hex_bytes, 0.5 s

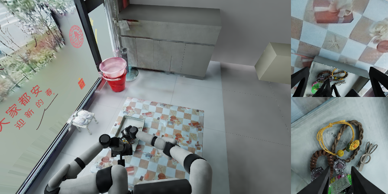R -177 1114 551, -7 100 4, -69 -8 72, 31. L -189 1000 381, -4 100 1, -99 -4 -11, 89. Camera 1148, -3 74 67, 100 3 0

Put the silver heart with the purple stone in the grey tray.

7FF7FD7EB800800800A3A80080080080080080001C
